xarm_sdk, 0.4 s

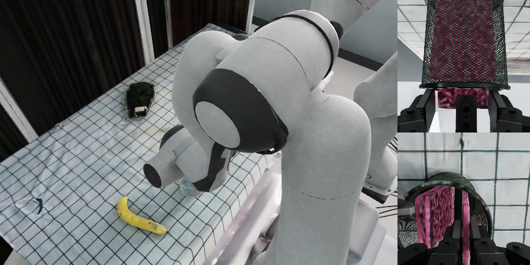R 378 -22 125, -1 -4 -100, 6 -100 4, 5. L 371 35 116, 3 -92 -40, 100 3 -1, 44. Camera 18 548 880, 42 -48 -77, -75 -66 -1
right.set_servo_cartesian([377.8, -22.1, 125.1, 177.9, 0.5, 3.3])
right.set_gripper_position(53)
left.set_servo_cartesian([371.1, 35.5, 116.2, -177.9, 66.5, 93.8])
left.set_gripper_position(443)

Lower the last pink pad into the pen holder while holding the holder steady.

right.set_servo_cartesian([378.8, -16.8, 105.8, 180.1, 0.4, 2.4])
right.set_gripper_position(0)
left.set_servo_cartesian([372.0, 37.4, 102.6, -179.2, 64.7, 92.7])
left.set_gripper_position(437)
